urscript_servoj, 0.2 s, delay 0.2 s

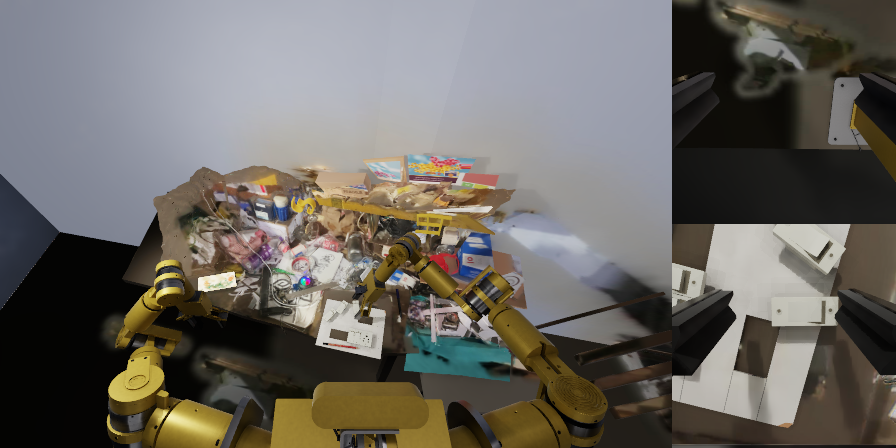R joints -26 82 46 -56 55 94 -44, 458 -43 55, -1 29 -96, 100 5 0, 71. L joints 33 49 -62 -114 -77 135 -69, 354 487 118, 1 1 -100, -1 -100 -1, 91. Camera -103 50 1198, 66 -1 -75, 0 -100 1
servoj([-0.4545, 1.4340, 0.8045, -0.9833, 0.9645, 1.6408, -0.7761]) # right
rq_move(57) # right
servoj([0.5764, 0.8538, -1.0790, -1.9960, -1.3478, 2.3556, -1.2030]) # left
rq_move(0) # left

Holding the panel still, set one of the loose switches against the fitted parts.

servoj([-0.4456, 1.4064, 0.8207, -0.9432, 0.9788, 1.6259, -0.8391]) # right
rq_move(55) # right
